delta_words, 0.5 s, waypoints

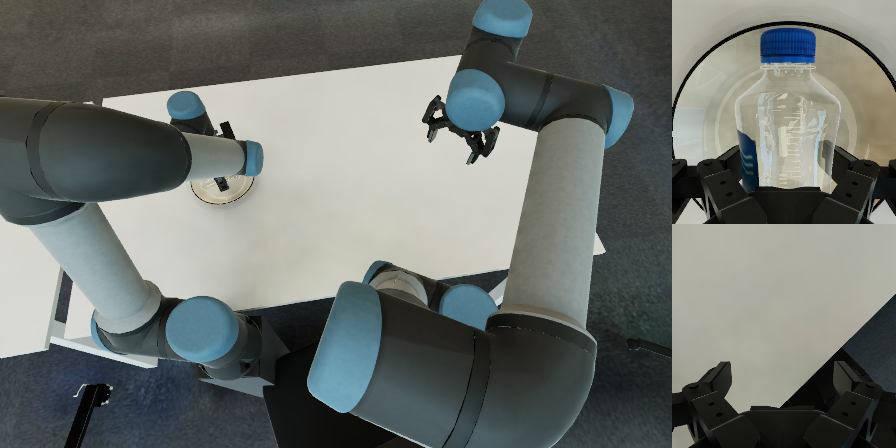R 228 642 500, -1 100 -3, 77 -1 -64, 85. L -345 923 624, 0 100 0, 41 0 -91, 55. Camera 954, -1 89 45, 100 2 0

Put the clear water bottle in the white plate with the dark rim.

R right 0 L right 1 down 4 near 3 tipaway 0 close 40
